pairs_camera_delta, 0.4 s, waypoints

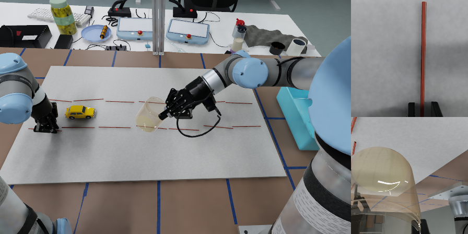R -41 -3 687, -82 57 12, 43 73 -54, 4. L -467 45 800, -7 61 79, 3 -79 61, 18. Camera 711, 7 -61 -79

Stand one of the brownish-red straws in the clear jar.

R: position x=+1 y=-1 z=+0 rotation rx=+0.0 ry=+0.1 rz=+0.1 grip=-4 | L: position x=+1 y=-7 z=-9 rotation rx=-0.2 ry=+0.0 rz=+0.2 grip=-1
